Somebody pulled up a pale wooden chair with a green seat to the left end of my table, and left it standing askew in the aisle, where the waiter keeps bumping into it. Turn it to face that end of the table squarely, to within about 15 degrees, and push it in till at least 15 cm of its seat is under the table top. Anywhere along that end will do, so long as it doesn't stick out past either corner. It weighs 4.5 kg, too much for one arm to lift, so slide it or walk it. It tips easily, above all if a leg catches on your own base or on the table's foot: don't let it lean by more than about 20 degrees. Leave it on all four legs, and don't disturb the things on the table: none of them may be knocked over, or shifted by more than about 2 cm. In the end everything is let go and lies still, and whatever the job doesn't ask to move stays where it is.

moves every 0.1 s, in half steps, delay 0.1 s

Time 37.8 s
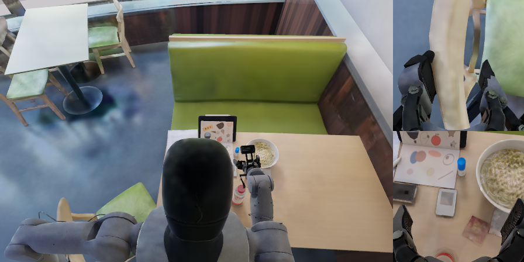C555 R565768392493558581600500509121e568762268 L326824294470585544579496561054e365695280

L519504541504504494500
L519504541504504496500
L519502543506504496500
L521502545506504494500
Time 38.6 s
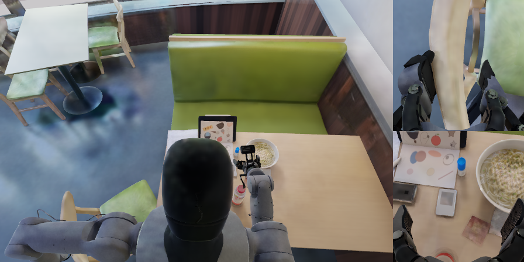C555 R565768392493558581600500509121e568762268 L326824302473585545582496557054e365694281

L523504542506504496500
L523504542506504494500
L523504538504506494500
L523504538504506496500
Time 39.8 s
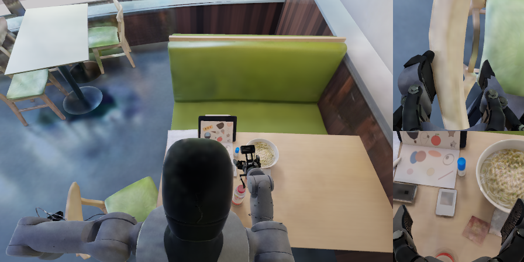C555 R565768392493558581600500509121e568762268 L328824315477585547586496550054e365694282

L527504538504506496500
L527504538504506494500
L529504540504504494500
L527504538506504494500
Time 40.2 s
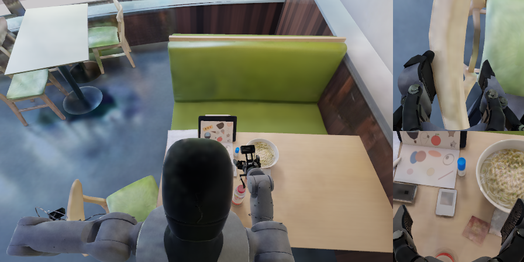C555 R565768392493558581600500509121e568762268 L328824319477585547588497548054e365694282

L529504538506506494500
L529506538504506494500
L529506538504504494500
L529506538504504494500
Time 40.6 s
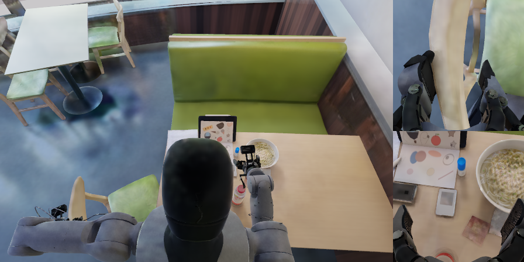C555 R565768392493558581600500509121e568762268 L329824324479585548589497546054e365695282

L531506538504506494500
L531506536504506494500
L531506536506504494500
L531506536504504494500
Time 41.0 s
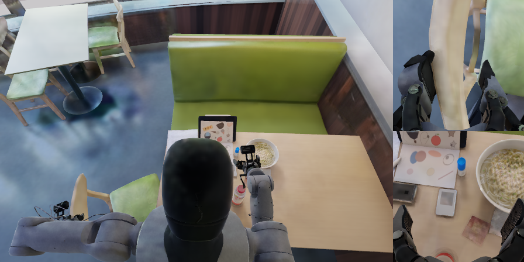C555 R565768392493558581600500509121e568762268 L330824328480585549590496543054e365695283

L531506536504506494500
L533504538504506494500
L533504536503504492500
L533506536503504492500
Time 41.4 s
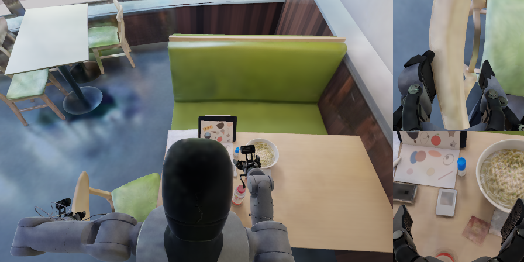C555 R565768392493558581600500509121e568762268 L331824332481585549591497541054e366696283

L533506536504506494500
L535506536504506494500
L535506536504504494500
L535506536504504494500
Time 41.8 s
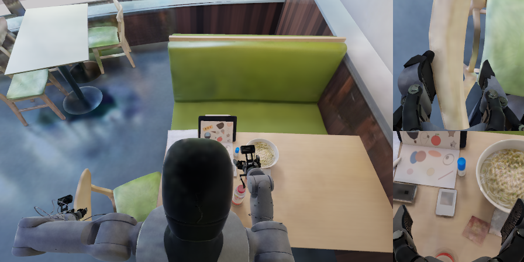C555 R565768392493558581600500509121e568762268 L332824336482585550592497539054e366697283

L535506536504506494500
L537504536503506492500
L536506534503506492500
L534506534504506494500
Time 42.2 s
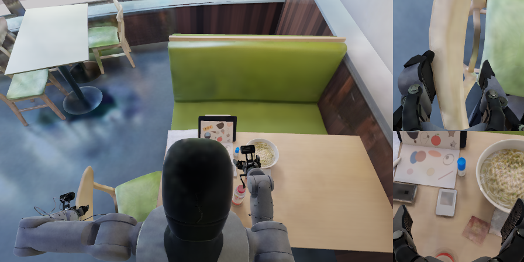C555 R565768392493558581600500509121e568762268 L333824340484585550593497537054e366698284

L536506534504506494500
L536506534503506492500
L538506533503504492500
L538506533504504494500
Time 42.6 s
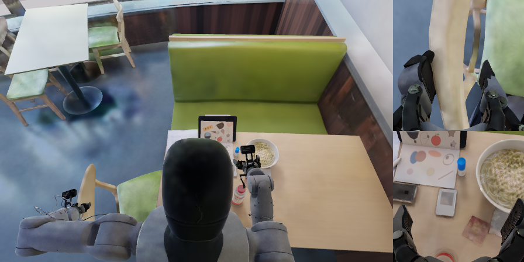C555 R565768392493558581600500509121e568762268 L334824344485585551594496534054e366699284

L541506535504506494500
L543504535503506492500
L540506533503506492500
L538506531503506492500
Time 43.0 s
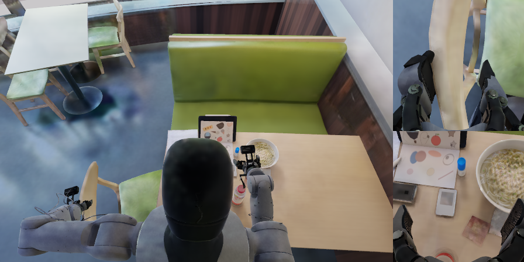C555 R565768392493558581600500509121e568762268 L336824348486585551595496532054e366700285

L538506531502506494500
L540506533502506494500
L543504535503506492500
L545504535503506492500
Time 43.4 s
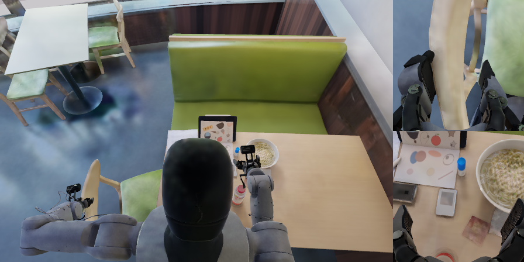C555 R565768392493558581600500509121e568762268 L338824352487585551595497530054e367701285

L542506529503506492500
L540506527503506492500
L538506523501506492500
L538506523502504494500
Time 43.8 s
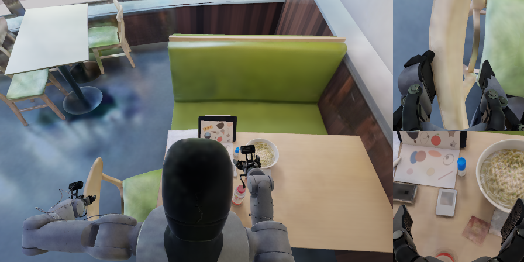C555 R565768392493558581600500509121e568762268 L340824355488585552596496528054e367702286

L540506525504504494500
L542506525503506492500
L540506521503504492500
L535506516501504492500
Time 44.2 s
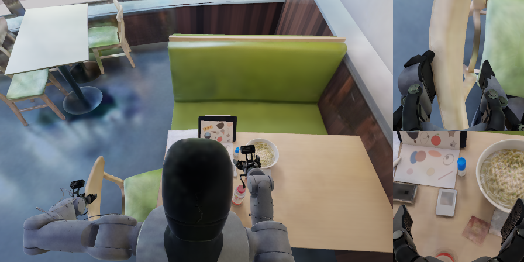C555 R565768392493558581600500509121e568762268 L341824357489585552596496527054e367703286

L533506510501504492500
L533506510501502492500
L531506510502502494500
L531506510502502494500
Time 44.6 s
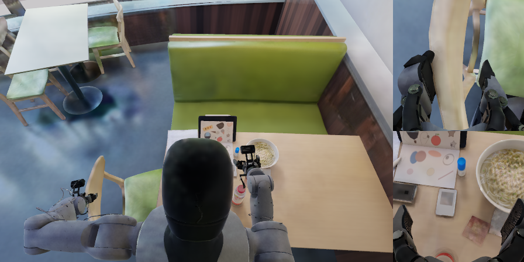C555 R565768392493558581600500509121e568762268 L341824358489585552596496526054e367703286

L531506510502504494500
L531506510502504494500
L526506506502502494500
L520506503501502492500
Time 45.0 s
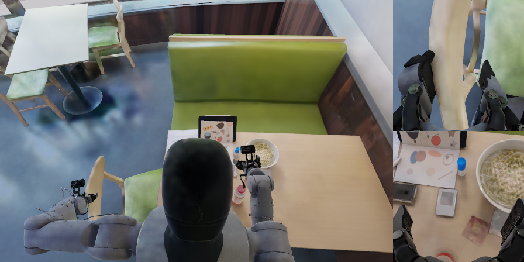C555 R565768392493558581600500509121e568762268 L341824358489585552596496526054e367703286

L523506508501502492500
L525506514502504494500
L529506520502504496500
L534506526502504496500
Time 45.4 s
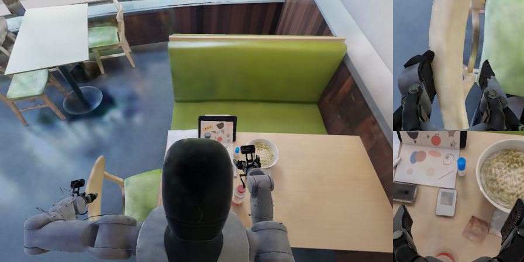C555 R565768392493558581600500509121e568762268 L341824358490585552597496526054e367704287

L538504529502506494500
L542504533503506492500
L544504533503506492500
L544506531504506494500
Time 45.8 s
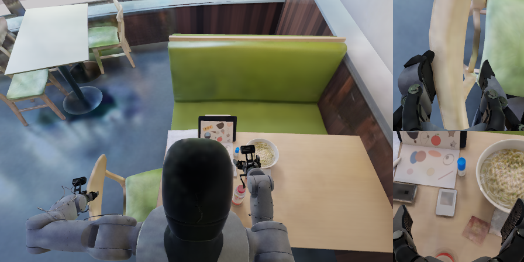C555 R565768392493558581600500509121e568762268 L342824361490585552597496524054e368705287

L544506529502506494500
L546506529501506492500
L546504529501506492500
L546506529501508492500
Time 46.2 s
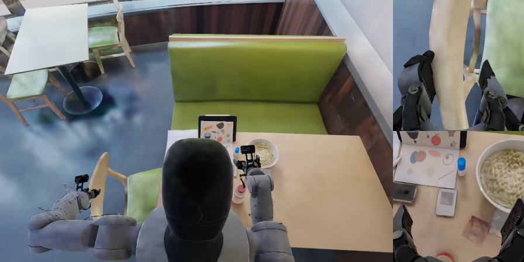C555 R565768392493558581600500509121e568762268 L344824365491585552597497522054e368706288

L546506529503508492500
L548506527503506492500
L550506527501506492500
L550506527501506492500
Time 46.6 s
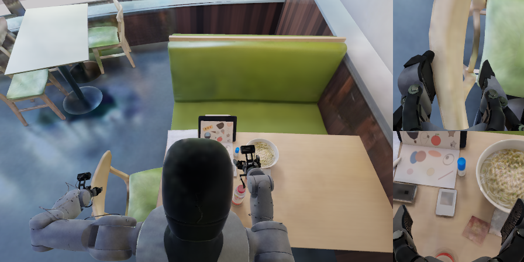C555 R565768392493558581600500509121e568762268 L346824368493585553598496520054e369707289

L552506528501508492500
L552506526501508492500
L550506527501506492500
L550506525502506494500
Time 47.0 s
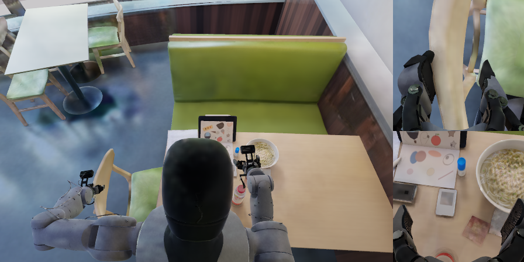C555 R565768392493558581600500509121e568762268 L349824372494585553598496517054e369709290

L550506525502506494500
L554506524501508492500
L556506524501508492500
L556506524501506492500
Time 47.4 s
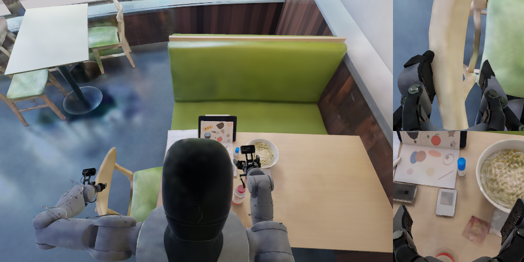C555 R565768392493558581600500509121e568762268 L352824375494585553599497516054e370710291

L554506522501506492500
L556506524501508492500
L558506524501508492500
L558508522501508492500
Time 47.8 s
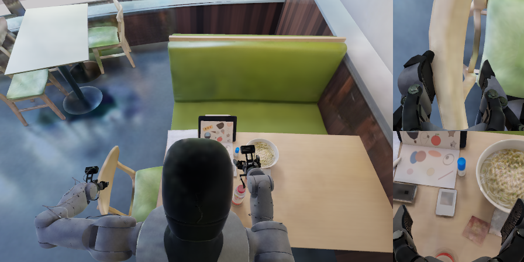C555 R565768392493558581600500509121e568762268 L354824378495585553599497514054e370711292

L558508520499508492500
L558508520499506492500
L558506520501506492500
L560506520501508490500
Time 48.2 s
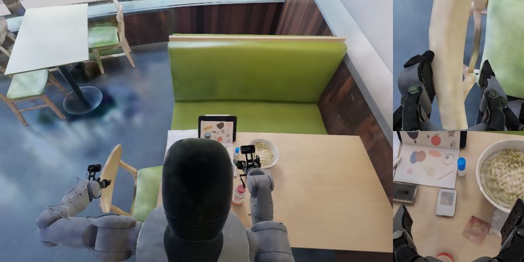C555 R565768392493558581600500509121e568762268 L357824380496585553599497513054e371712294

L562506520499508490500
L562508520499508492500
L559508518501508492500
L561508518501508492500
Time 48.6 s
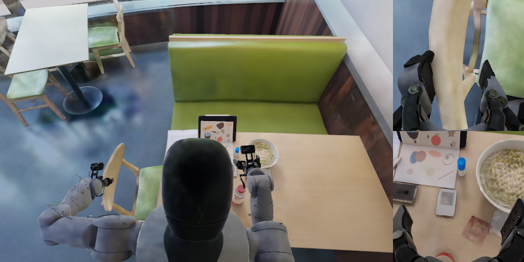C555 R565768392493558581600500509121e568762268 L360824383497585553599497511054e371713295

L561508518499508492500
L500500500500500500500
L500500500500500500500
L500502496
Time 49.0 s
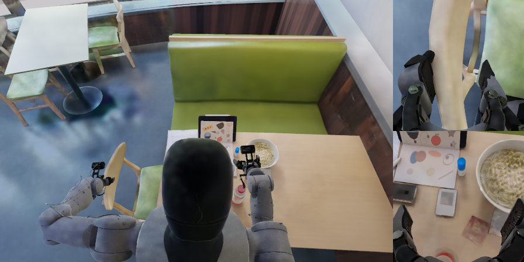C555 R565768392493558581600500509121e568762268 L361824384497585553599497510053e372713295

L506502502
L504500504
L504500504
L504500504
L504500502
hold
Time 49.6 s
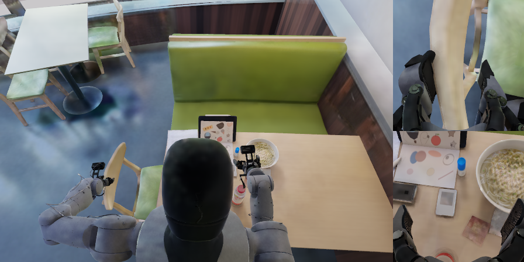C555 R565768392493558581600500509121e568762268 L361824383497585553599497510052e372713295

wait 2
L506500504500500498500
L512502505502500496500
L517504507502502494500
L523504508501502492500
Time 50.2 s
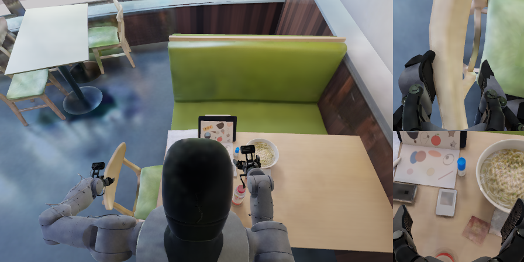C555 R565768392493558581600500509121e568762268 L361824384497585553599497510052e372713295

L525504512501502492500
L529504516502504494500
L531502520502506494500
L534502522502506494500
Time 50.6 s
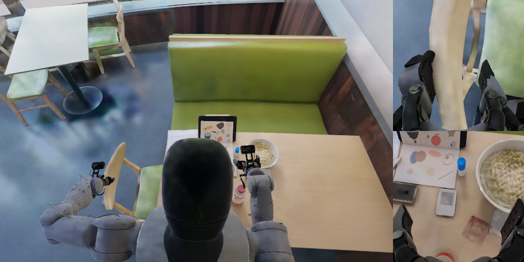C555 R565768392493558581600500509121e568762268 L361825385499585553599495510053e372714296

L534502522502506496500
L536502522502506496500
L538502521502506494500
L538502521502508494500
